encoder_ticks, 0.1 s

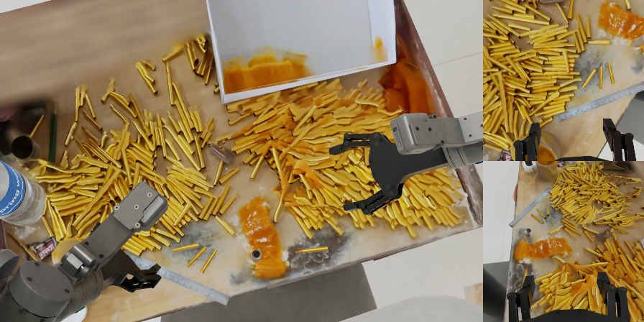R joints -10 55 -18 -104 21 -1 58, 279 -127 128, 6 86 -50, 100 -7 0, 72. L joints -7 71 38 -134 -50 60 -6, 265 178 111, 22 -32 -92, -84 -55 0, 72. Camera 152 57 993, 21 -6 -98, -28 -96 0
1929,2675,1842,864,2282,2042,2707,72,1967,2851,2482,522,1484,2736,1981,72

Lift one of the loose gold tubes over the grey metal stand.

1951,2667,1824,876,2271,2030,2731,72,1956,2854,2501,523,1507,2738,1959,72
